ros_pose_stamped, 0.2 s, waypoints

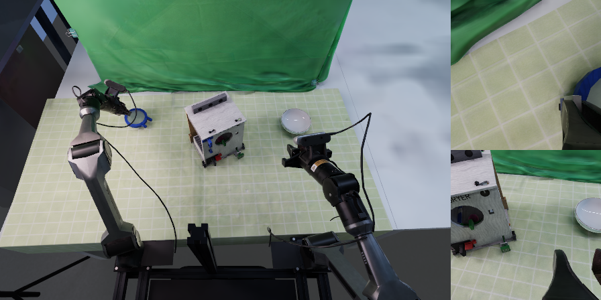R 259 -222 254, 80 24 -55, 26 -97 -6, 28. L 547 425 66, 49 -9 -87, -41 -90 -13, 7. Camera -136 -10 934, 49 0 -87, 1 -100 0
right_pose: {position: {x: 0.2588, y: -0.2217, z: 0.2543}, orientation: {x: -0.876, y: -0.100, z: -0.464, w: 0.086}}
right_gripper: {position: 0.0280}
left_pose: {position: {x: 0.5467, y: 0.4252, z: 0.0658}, orientation: {x: -0.942, y: 0.218, z: -0.256, w: 0.010}}
left_gripper: {position: 0.0067}

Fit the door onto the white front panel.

right_pose: {position: {x: 0.2587, y: -0.2217, z: 0.2541}, orientation: {x: -0.876, y: -0.100, z: -0.464, w: 0.086}}
right_gripper: {position: 0.0283}
left_pose: {position: {x: 0.5440, y: 0.4159, z: 0.1197}, orientation: {x: -0.942, y: 0.206, z: -0.265, w: 0.016}}
left_gripper: {position: 0.0000}
